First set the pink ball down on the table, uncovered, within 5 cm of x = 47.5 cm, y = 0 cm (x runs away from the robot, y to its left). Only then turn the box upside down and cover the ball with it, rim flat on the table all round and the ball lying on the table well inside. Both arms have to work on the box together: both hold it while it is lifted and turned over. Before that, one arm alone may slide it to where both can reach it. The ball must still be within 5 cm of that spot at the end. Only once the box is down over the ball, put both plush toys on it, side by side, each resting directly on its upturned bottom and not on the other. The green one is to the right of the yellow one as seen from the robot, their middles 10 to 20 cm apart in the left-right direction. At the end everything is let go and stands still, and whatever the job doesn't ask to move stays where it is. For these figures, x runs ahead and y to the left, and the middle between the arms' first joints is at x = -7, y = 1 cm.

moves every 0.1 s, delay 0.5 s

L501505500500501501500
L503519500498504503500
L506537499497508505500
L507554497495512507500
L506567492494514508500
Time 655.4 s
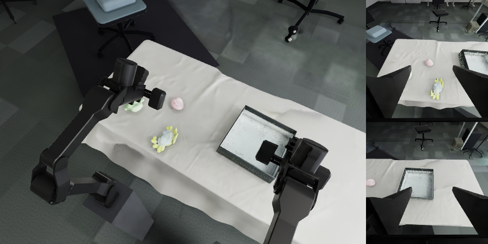C559 R583668322539566564586499449087 L474665386537564568588500452086

L503573486494516508500
L500574480494517507500
L498572475494517506500
L496565471494516504500
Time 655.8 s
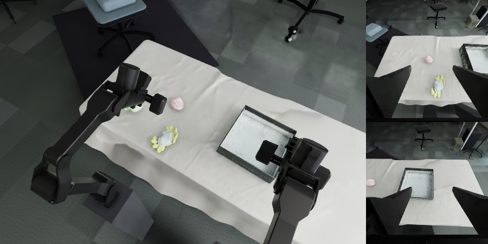C559 R583668322539566564586499449087 L475676385538568563584503446086

L495554471495513503500
L495539475496510502500
L497523484498507501500
L499509494500503500500
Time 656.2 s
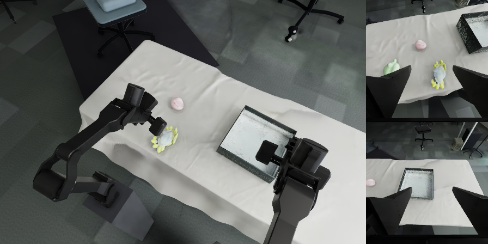C559 R583668322539566564586499449087 L475705378543577546570504429086

hold
hold
hold
hold
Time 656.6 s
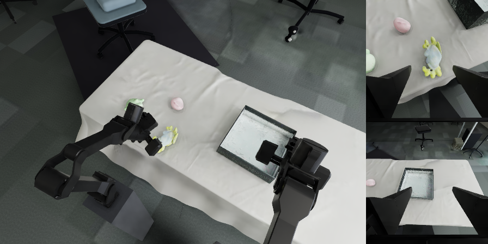C559 R583668322539566564586499449087 L473724367547582533557501418086

L503504502500499500500
L506509504500497500500
L508511505500496500500
L507511504500496500500
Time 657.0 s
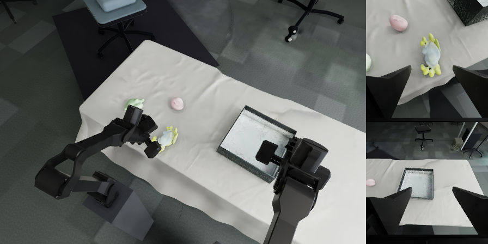C559 R583668322539566564586499449087 L473725367547582533556501417086

L507511504500497499500
L507512505
L508512505
L508511505
L507511505
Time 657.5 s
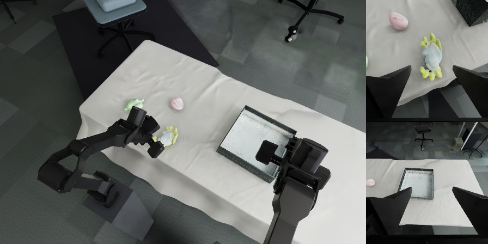C559 R583668322539566564586499449087 L475729368546582535559501419086

L507511505
L507511505
L507512505
L506512506
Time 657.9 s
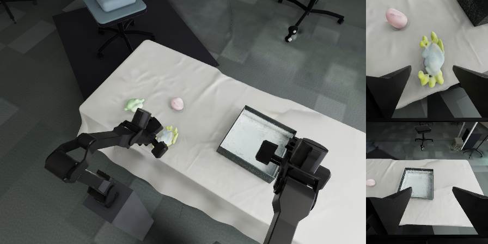C559 R583668322539566564586499449087 L478733370546582535561501420086

L507511505
L504506503500499500495
L502502502500499500495
L500500501500500500490
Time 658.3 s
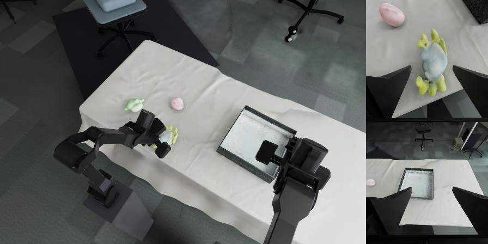C559 R583668322539566564586499449087 L480738372546582535561501420086

L500500500500500500490
L500500500500500500495
L500500500500500500490
L500500500500500500490
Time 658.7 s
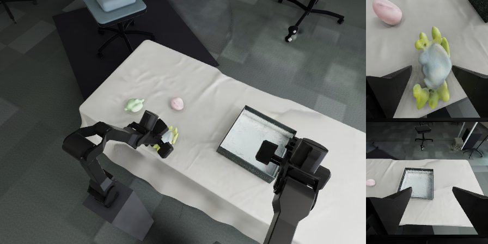C559 R583668322539566564586499449087 L482742373545582536561501421080

L500500500500500500490
L500500500500500500490
L500500500500500500490
L500500500500500500490
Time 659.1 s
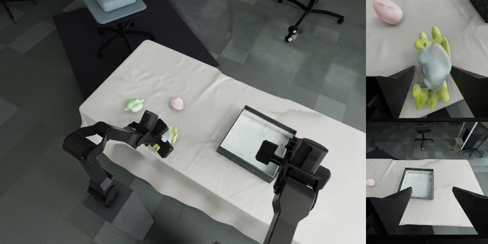C559 R583668322539566564586499449087 L482742373545582536561500421066

L500500500500500500490
L500500500500500500495
L500500500500500500490
L500500500500500500495
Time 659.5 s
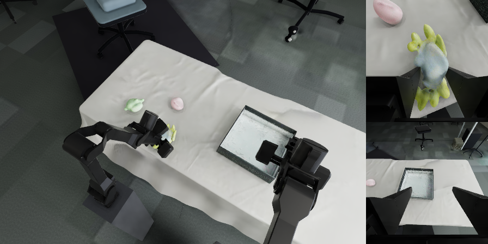C559 R583668322539566564586499449087 L482742373545582536561501421045

L500500500500500500490
L500500500500500500490
L500500500500500500495
L500500500500500500490
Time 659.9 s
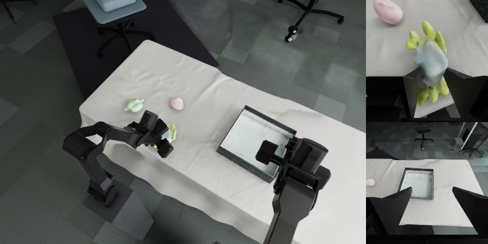C559 R583668322539566564586499449087 L482742373545582536561501421037

L500500500500500500495
L500500500500500500495
L500494500500500500495
L500488500500500500505
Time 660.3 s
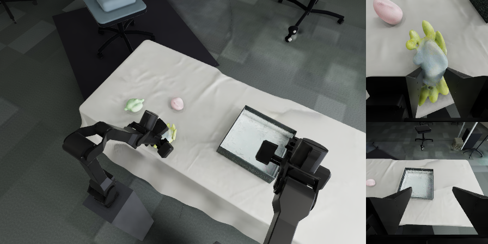C559 R583668322539566564586499449087 L482742373545582536561501421033

L500490500
L501490501
L500487500
L501484500
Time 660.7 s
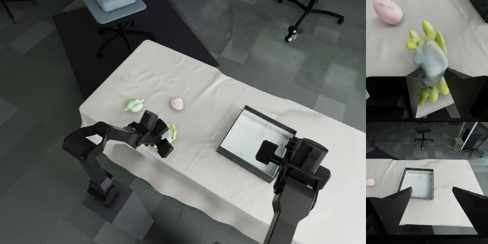C559 R583668322539566564586499449087 L482741373545582536561500421033

L500484501
L501490501
L500490501
L500487500
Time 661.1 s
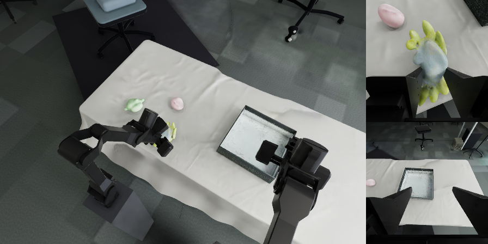C559 R583668322539566564586499449087 L482737373545582535561500421033

L500484500
L500484500
L500484501
L500484501
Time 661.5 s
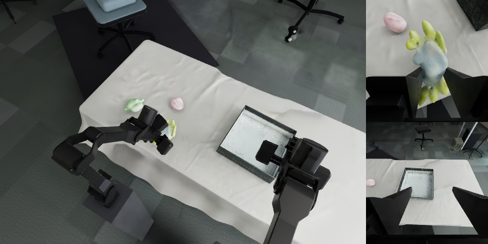C559 R583668322539566564586499449087 L482733373545582535561500421033

L501490500
L501496500
hold
hold
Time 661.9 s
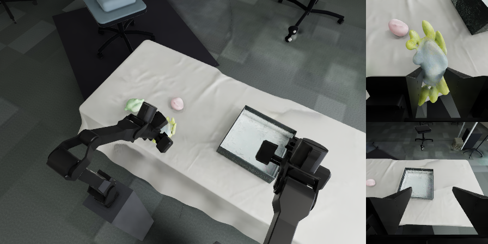C559 R583668322539566564586499449087 L482727373545582535561500421033

L501499503
L503497511500499500500
L505494522500497500500
L507491532501495500500
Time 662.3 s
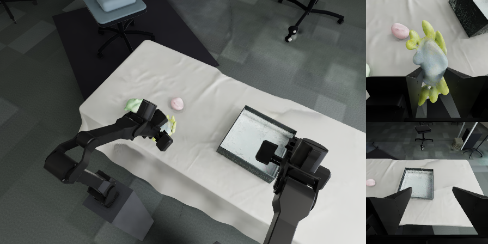C559 R583668322539566564586499449087 L482724373545582535561500421033

L507490542501493500500
L507491550500492500500
L506493557500492499500
L504497562500491499500
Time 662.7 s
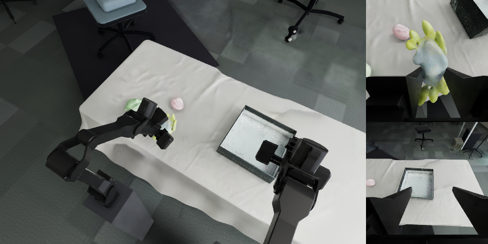C559 R583668322538566564586499449087 L483723376545582536562500422033

L501500566500490500500
L498504567500490500500
L494508566501490500500
L490512563501490499500
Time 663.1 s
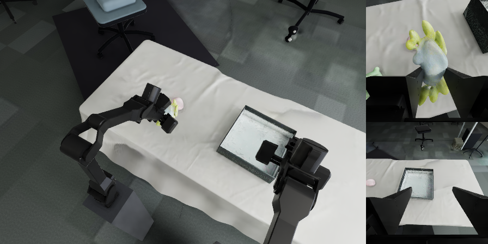C559 R583668322539566564586499449087 L486720394541582540569501428033

L488514559500490499500
L486516554500491500500
L484517547500492500500
L485517539500493500500
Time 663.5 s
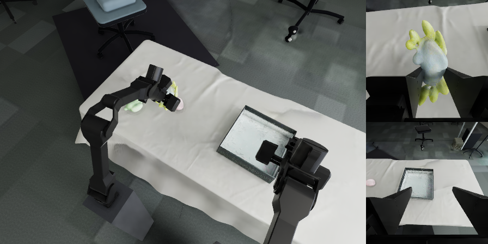C559 R583668322538566564586499449087 L485722420535582545578501438033

L486514530500494500500
L490510522501496500500
L494506513
L497503505
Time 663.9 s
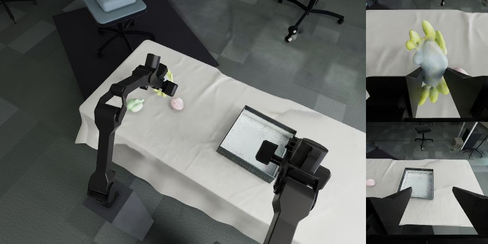C559 R583668322539566564586499449087 L481728440530582549585500447033

hold
hold
hold
hold
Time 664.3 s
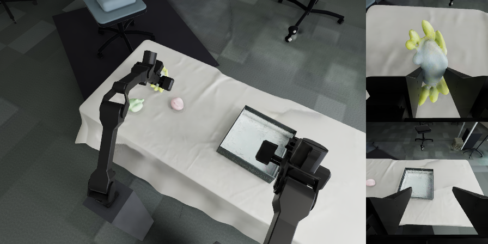C559 R583668322538566564586499449087 L475734453525582552589501455033

L501504501
L500510500
L500513500
L500514500
L500508501500499500540
L500504500500499500540
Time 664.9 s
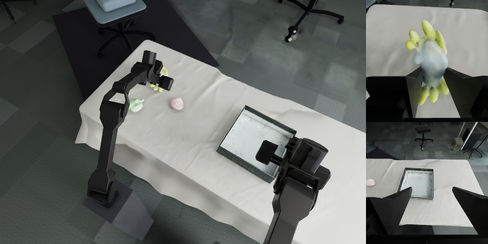C559 R583668322539566564586499449087 L474735454525581552589501455033

L500501500500500500540
L500501499499500500520
L500501500499500500505
hold
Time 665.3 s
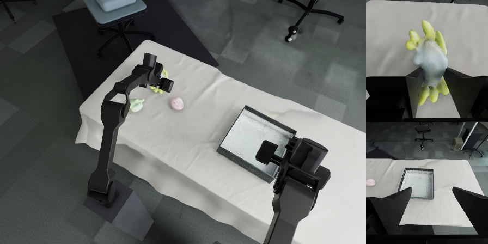C559 R583668322538566564586499449087 L474739454525581552589501455039

hold
hold
L499495498
L498488496
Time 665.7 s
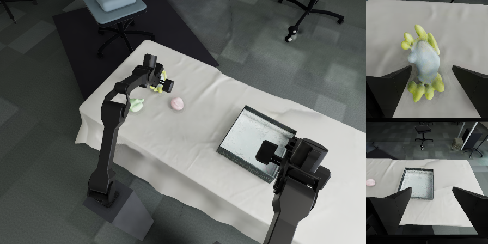C559 R583668322538566564586499449087 L475740454526581552589501455085

L498485495
L497486496
L497486496
L499486495
L498486495
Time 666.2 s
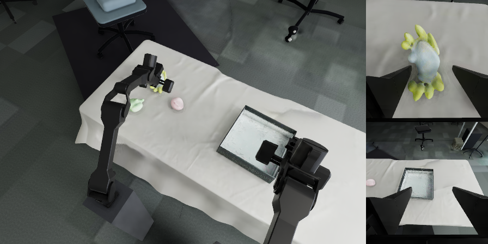C559 R583668322538566564586499449087 L474739453525582552589501455085

L498486495
L498486495
L498486495
L498486495
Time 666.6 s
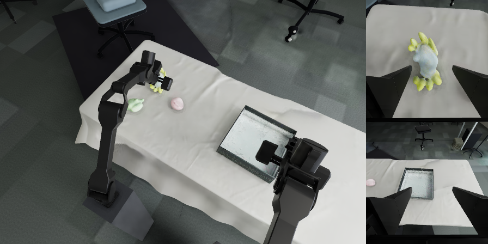C559 R583668322538566564586499449087 L473733452525582552590501456085

L498486495
L499491497
L500497499
hold
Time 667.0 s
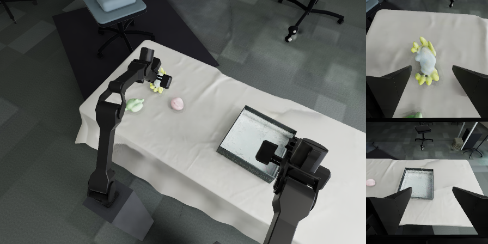C559 R583668322539566564586499449087 L473727450525582552590501456085

hold
hold
R501500502
R505501507
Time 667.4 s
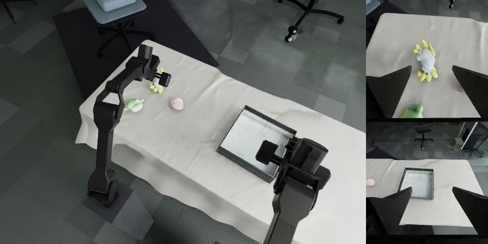C559 R583668322538566564586499449087 L472723449525581552590501456085

R511501515499500501500
R517502523498501501500
R523506530497501501500
R527511535497501502500
R531517539497501502500
R533521542497501502500
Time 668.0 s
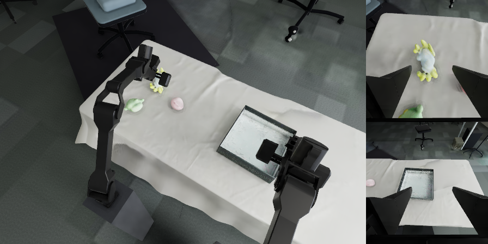C559 R585669324538567564586499449087 L472723449525581552590501456085

R535528544497501502500
R536535543497502502500
R536541541497502502500
R535545538496502503500
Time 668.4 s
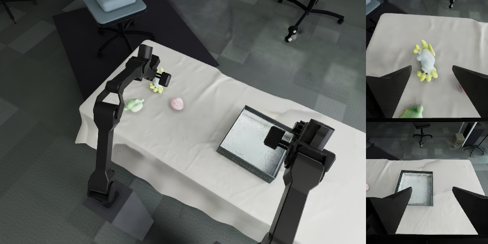C559 R594673336538570560585499448087 L472723449525581552590501456085

R532548535496501503500
R528549531497501502500
R525547525498501501500
R521542520498501502500
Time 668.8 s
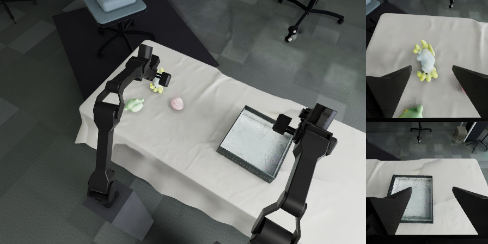C559 R607686354536574556584499447087 L472723449525581552590501456085

R517536515
R512527510499501501500
R507516506
R502505503
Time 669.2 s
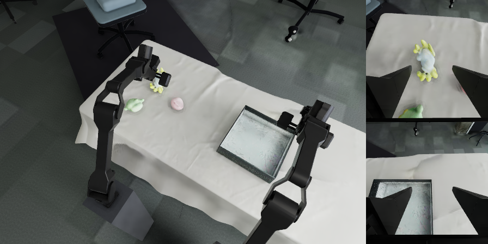C559 R619706366535579551583499445087 L472723449525581552590501456085

hold
hold
hold
hold
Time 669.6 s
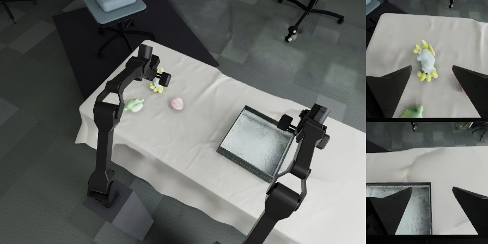C559 R625720371534581549583500444087 L472723449525581552590501456085

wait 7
R501505500499500500490
R500510501499499500490
R500514501500499500490
R500514501500500500493
R500513501500500500488
R500513501499500501494
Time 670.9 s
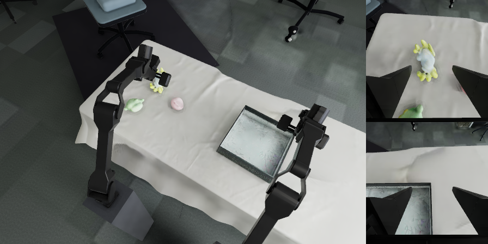C559 R625721372533581549583500444082 L472723449525581552590501456085

R500514501499499501487
R500513500500500500494
R500513500501500500487
R500515500500500500494
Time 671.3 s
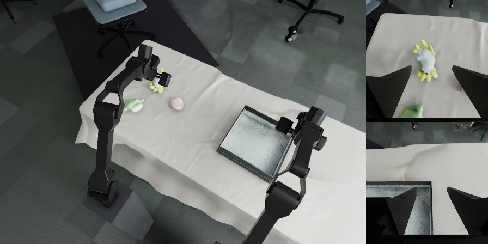C559 R625726372533581549583499444064 L472723449525581552590501456085

R501513500500500500487
R501513500500500500494
R501514500500500500487
R500514501500500500494
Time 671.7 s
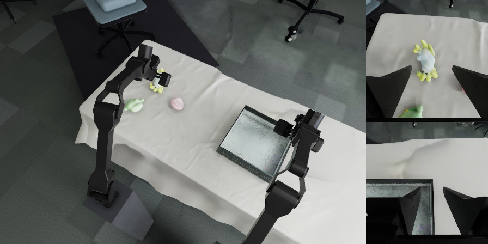C559 R625731372533581548583499445045 L472723449525581552590501456085

R500509500499500500475
R500503500500500500482
R500500500500500500491
hold
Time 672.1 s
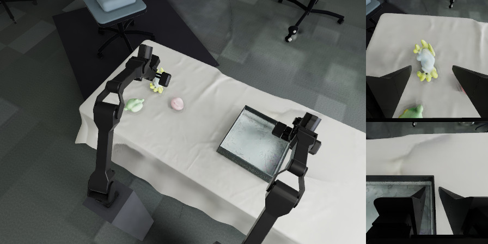C559 R625736372533581549583499445026 L472723449525581552590501456085

hold
hold
R497499499
R493500497
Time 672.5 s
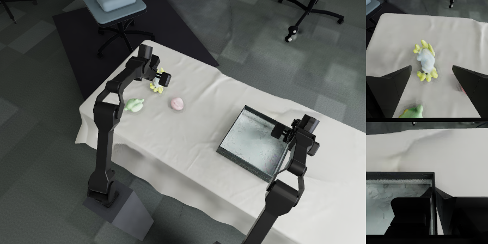C559 R625739372532581548583499445003 L472723449525581552590501456085

R489502494
R487502494
R487501494
R487501494
R487502494
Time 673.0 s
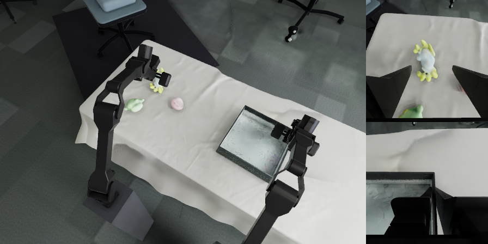C559 R625739372532581548583499445003 L472723449525581552590501456085

R487502494
R486502494
R486502494
R486501494500499500497
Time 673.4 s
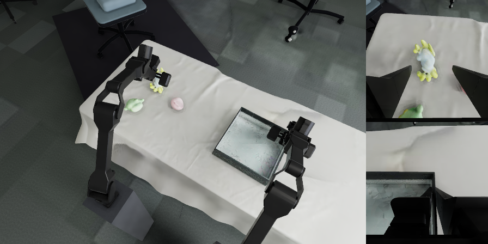C559 R620739369532581548584499445003 L472723449525581552590501456085

R486502494
R487502494
R487501494500499501497
R486502494
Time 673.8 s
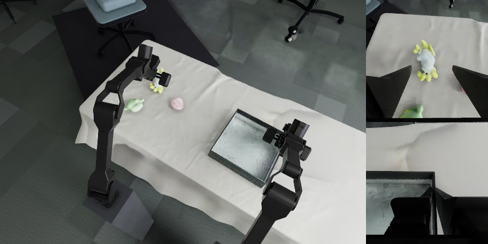C559 R615739367533581549584499445003 L472723449525581552590501456085

R487501494
R486501495
R486501494
R486502494499499500497
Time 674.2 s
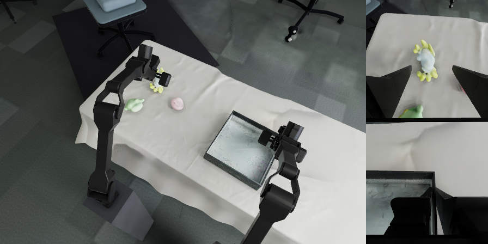C559 R609739365532581549584499446003 L472723449525581552590501456085

R487502494
R487502494
R486502494500499500497
R486501493
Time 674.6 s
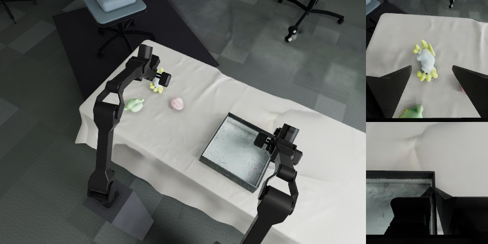C559 R604739362531581549585500447003 L472723449525581552590501456085

R486501494
R486502494
R486502494499499501497
R487502494
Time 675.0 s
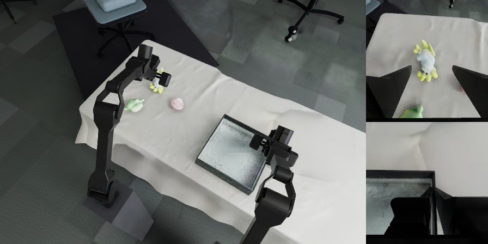C559 R599739360531581549585499448003 L472723449525581552590501456085

R488501494
R491502495
R491501496
R491501496
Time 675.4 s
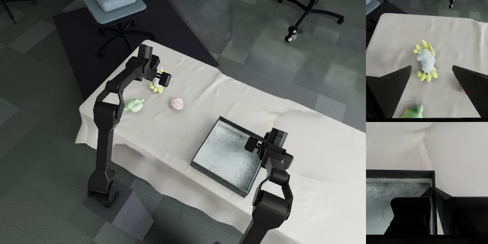C559 R594739358531581550586499448003 L472723449525581552590501456085

R491501496
R492501496
R493502496
R494501496500499500497
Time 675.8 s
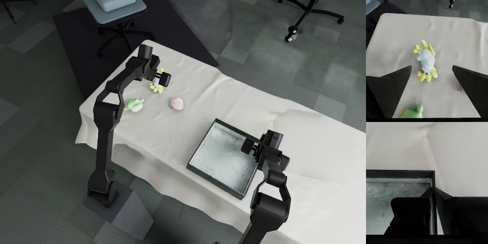C559 R590739356530581550586499449003 L472723449525581552590501456085

R494501496
R495501498
R496501498
R495501498
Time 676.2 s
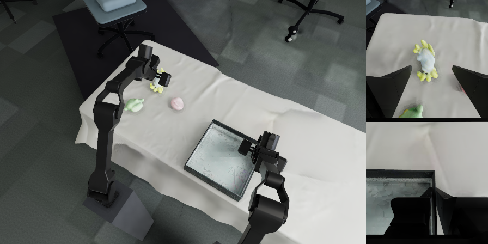C559 R587739354530581550586499449003 L472723449525581552590501456085

R495501498
R495501497
R496501497
R495501497
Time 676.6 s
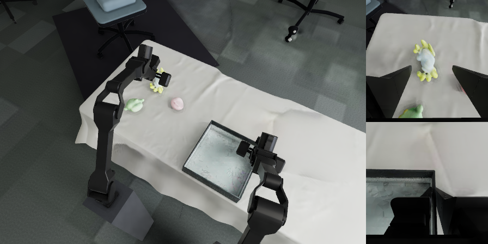C559 R585739353530581550586499450003 L472723449525581552590501456085

R497502498
R497501498
R496501498
R495501498
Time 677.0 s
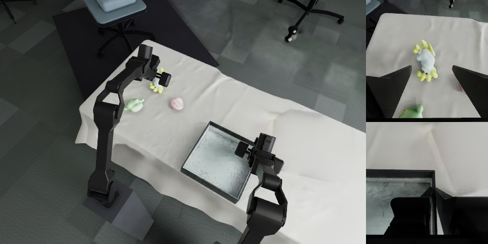C559 R583739353530581550587499450003 L472723449525581552590501456085

R496501497
R496501497
R497501498
hold
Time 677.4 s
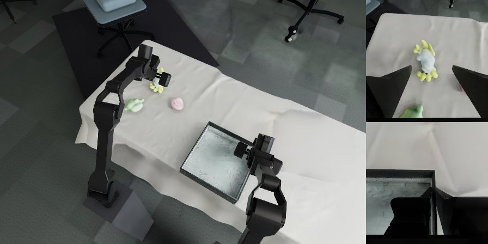C559 R582739352530581550587499450003 L472723449525581552590501456085

hold
hold
hold
hold
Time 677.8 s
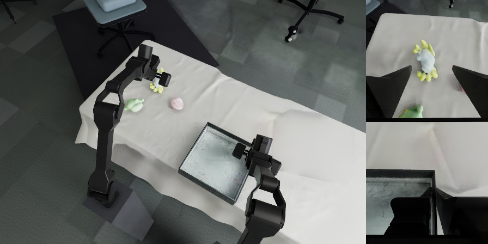C559 R581740351530581550587499450003 L472723449525581552590501456085

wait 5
L503501497
L511502487
L521504473500502500500
L527505461
L529506453499502499500
L527507448499502499500
L523508447500503499500
L517509451
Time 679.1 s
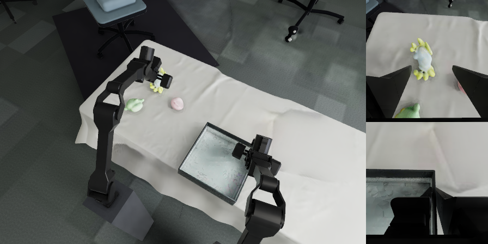C559 R580740351530581550587499450003 L475723445526582552589501455085

L511507460500502500500
L505504475
L501502490
hold
